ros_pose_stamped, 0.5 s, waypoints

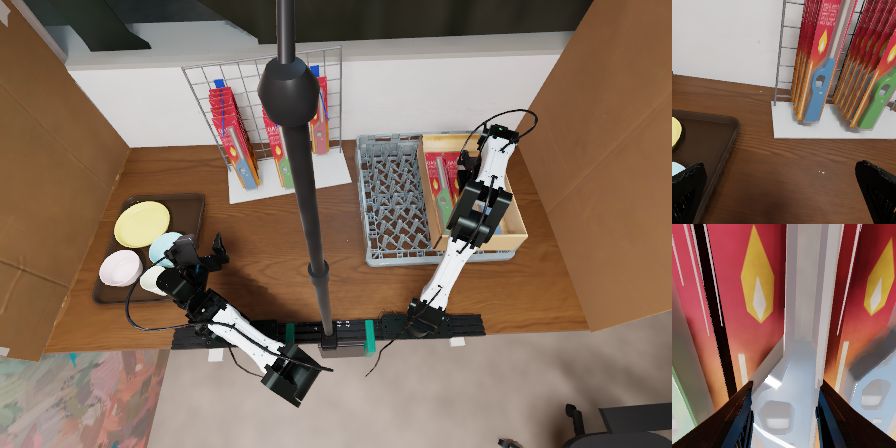R 373 -449 141, 0 0 -100, -4 -100 0, 36. L 223 337 200, 99 6 -13, 7 -99 12, 91. Camera -186 -19 976, 49 -1 -87, -4 -100 -1
right_pose: {position: {x: 0.3734, y: -0.4494, z: 0.1411}, orientation: {x: 1.000, y: -0.019, z: 0.000, w: 0.002}}
right_gripper: {position: 0.0357}
left_pose: {position: {x: 0.2226, y: 0.3371, z: 0.1999}, orientation: {x: 0.750, y: 0.067, z: 0.658, w: 0.021}}
left_gripper: {position: 0.0910}

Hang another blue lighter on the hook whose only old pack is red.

right_pose: {position: {x: 0.3760, y: -0.4509, z: 0.1828}, orientation: {x: 1.000, y: -0.020, z: 0.008, w: 0.003}}
right_gripper: {position: 0.0000}
left_pose: {position: {x: 0.2226, y: 0.3371, z: 0.1999}, orientation: {x: 0.750, y: 0.067, z: 0.658, w: 0.022}}
